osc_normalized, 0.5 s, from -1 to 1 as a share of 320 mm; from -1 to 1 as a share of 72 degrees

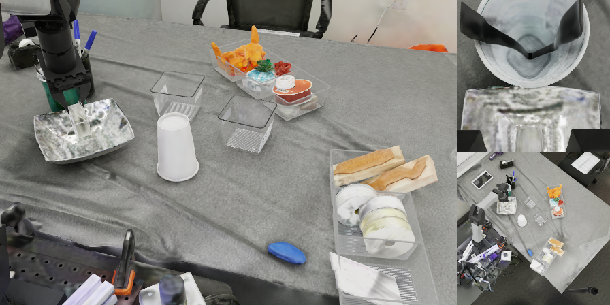R 436 127 97, 29 26 -92, 69 -72 2, 22. Camera -223 -393 597, 75 22 -62, 28 -96 0

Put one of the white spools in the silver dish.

[0.000, -0.002, -0.002, -0.002, 0.001, 0.003, 1.00]
